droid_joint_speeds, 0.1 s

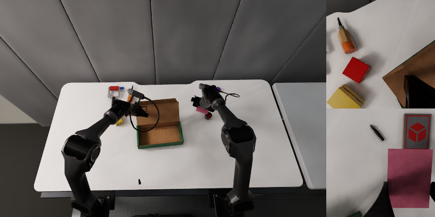R joints 11 126 -99 -9 56 35, 482 -222 99, 25 -8 -97, -34 -94 -1, 63. L joints -20 108 -77 -2 29 8, 443 119 130, 44 -23 -87, -45 -89 1, 0. Camera -46 5 1025, 49 -1 -87, 0 -100 1

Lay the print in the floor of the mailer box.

[0.00, -0.46, 0.36, 1.04, 0.05, 0.30, 0.41, 0.18, -0.14, 0.03, -0.60, 0.28, -0.46, 0.60]
